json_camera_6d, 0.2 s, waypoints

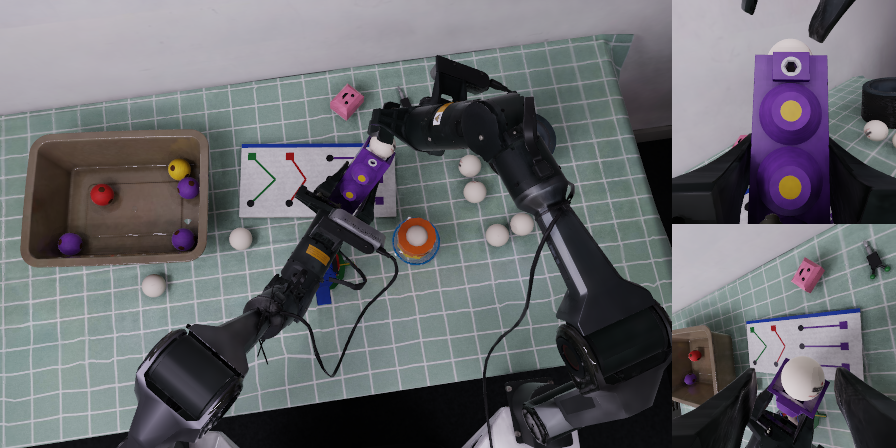R 85 -135 821, -44 -8 90, 88 15 44, 56. L 37 -72 899, 49 -82 28, 84 53 9, 49. Camera 1002, 0 -23 -97
{"right": {"position": [0.085, -0.135, 0.821], "rotation": [0.175, -0.985, -0.008, 0.883, 0.154, 0.444], "gripper": 0.056}, "left": {"position": [0.037, -0.072, 0.899], "rotation": [0.224, -0.194, -0.955, 0.842, 0.532, 0.090], "gripper": 0.049}}

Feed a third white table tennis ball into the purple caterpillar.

{"right": {"position": [0.121, -0.136, 0.826], "rotation": [0.176, -0.984, -0.002, 0.919, 0.164, 0.359], "gripper": 0.056}, "left": {"position": [0.037, -0.072, 0.899], "rotation": [0.223, -0.193, -0.956, 0.842, 0.532, 0.089], "gripper": 0.038}}
